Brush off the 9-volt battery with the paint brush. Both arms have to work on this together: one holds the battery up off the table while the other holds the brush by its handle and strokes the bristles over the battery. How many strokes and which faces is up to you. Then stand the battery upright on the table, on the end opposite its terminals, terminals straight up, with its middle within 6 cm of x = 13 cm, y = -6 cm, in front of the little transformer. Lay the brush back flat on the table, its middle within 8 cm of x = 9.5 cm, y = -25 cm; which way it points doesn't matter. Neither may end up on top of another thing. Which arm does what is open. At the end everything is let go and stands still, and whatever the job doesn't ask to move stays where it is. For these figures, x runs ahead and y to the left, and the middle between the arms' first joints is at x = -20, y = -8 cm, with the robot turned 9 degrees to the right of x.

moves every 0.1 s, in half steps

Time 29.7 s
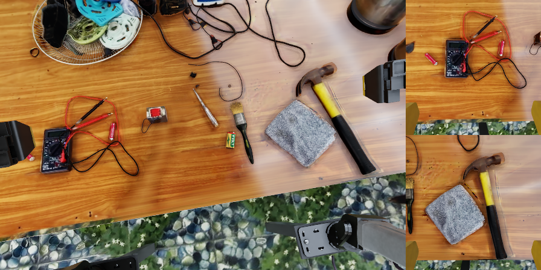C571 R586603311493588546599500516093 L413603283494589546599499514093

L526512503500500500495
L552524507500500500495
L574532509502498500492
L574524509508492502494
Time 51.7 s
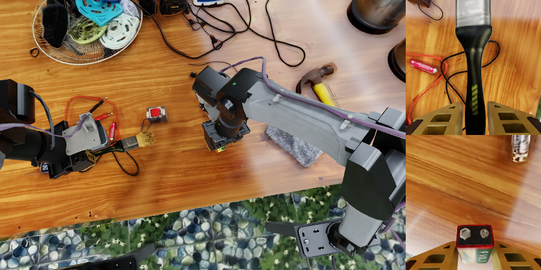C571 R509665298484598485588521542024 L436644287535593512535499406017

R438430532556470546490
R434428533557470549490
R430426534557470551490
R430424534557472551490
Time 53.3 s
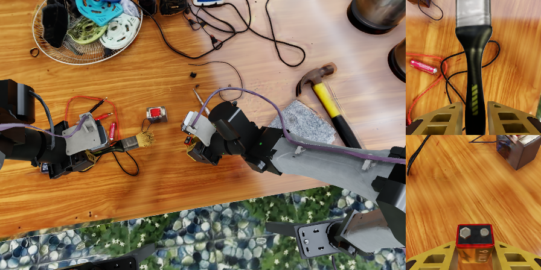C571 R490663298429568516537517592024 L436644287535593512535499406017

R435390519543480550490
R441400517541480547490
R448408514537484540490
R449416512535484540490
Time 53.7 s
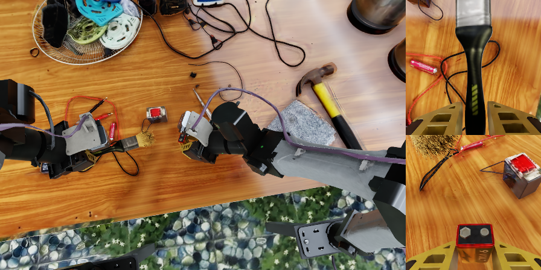C571 R486659299420558517528511595024 L436644287535593512535499406017

R451422512535484538490
R455428509530486533490
R461430510525490530490
R465428511521492527490
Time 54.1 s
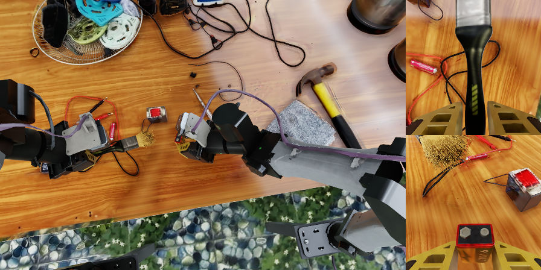C571 R484658299416552517523507597024 L436644287535593512535499406017

R469430510519494524490
R471434510518496522490
R473436511518496522490
R475440511516496520490
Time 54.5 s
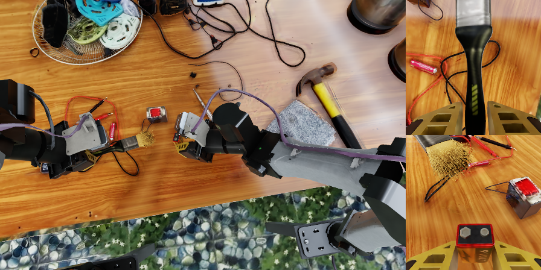C571 R483656299415550516522506597024 L436644287535593512535499406017

R478446510515498517490
R482454510511500515490
R486462509508500512490
R490468508507500507490
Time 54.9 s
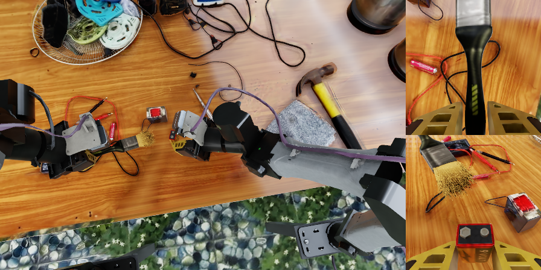C571 R480652299412544518520502598024 L436644287535593512535499406017

R496478507
R499488504
R502492500
R502494500
R502494500
R502494500
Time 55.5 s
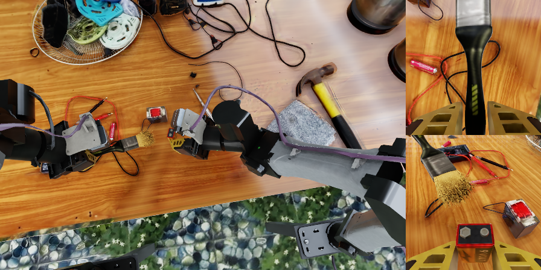C571 R480651300411542518520501598024 L436644287535593512535499406017

R502496500
hold
hold
R502504500
R502504500
R502504500
R502504500
R502504500
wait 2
L507482495
L512462490
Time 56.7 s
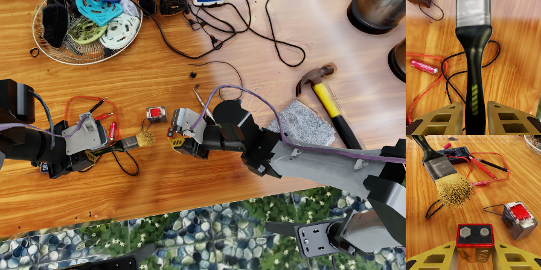C571 R480650300411542518520501598024 L436643287534593513535500406017

L523444488
L535438481
L549456481492496498490
L560478486490494498490
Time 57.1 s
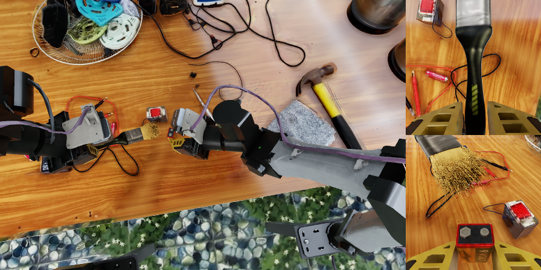C571 R480650300411542518520501598024 L442634289535592516532504405017

L557506491488494498490
L549522498490492500490
L524528493492490500490
L506536483493490503490
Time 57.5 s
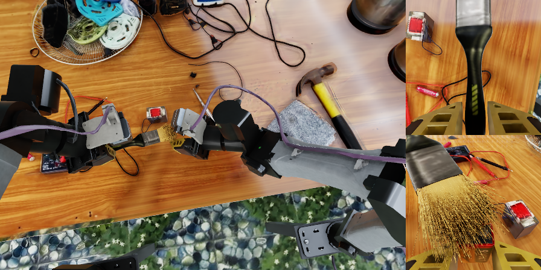C571 R480650300411542518520501598024 L451635287536592512532500405017

L492534470493492503490
L489520463498494502490
R498496502 L491512476
R498496502 L492512488
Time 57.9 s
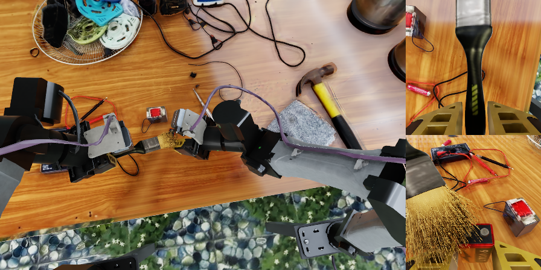C571 R480650300412543518520501598024 L450637284536592513533501406017

R498496502 L497514514
R500496502 L500516531495496503490
R500496502 L504516548495496503490
R498496502 L506514560495496503490
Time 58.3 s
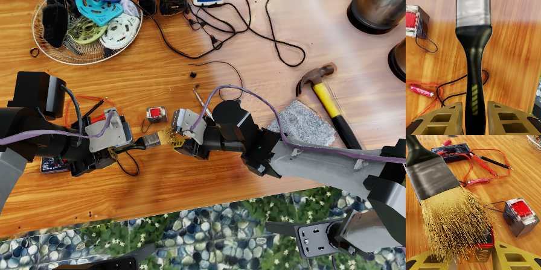C571 R480650300412543518520501598024 L451638288536593512534499406017

R498496500 L504512550
R498496502 L503512535
R500496502 L499512506
R500496502 L497512487
